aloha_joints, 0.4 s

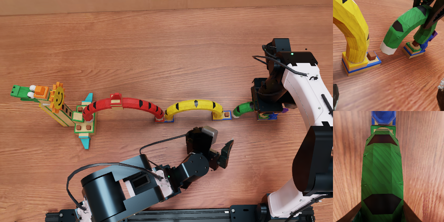R joints -1 103 77 -66 -4 87, 316 -246 106, -3 7 -100, -100 -2 3, 28. L joints -67 113 32 61 -23 -30, 231 -124 77, 70 -64 -31, -54 -76 35, 91. Camera 19 24 908, 34 1 -94, -2 -100 -1
[-1.167, 1.965, 0.550, 1.066, -0.399, -0.526, 0.99, -0.023, 1.797, 1.338, -1.153, -0.070, 1.518, 0.30]

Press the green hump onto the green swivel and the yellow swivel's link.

[-1.167, 1.965, 0.550, 1.065, -0.399, -0.524, 1.00, -0.016, 1.813, 1.335, -1.146, -0.070, 1.516, 0.00]
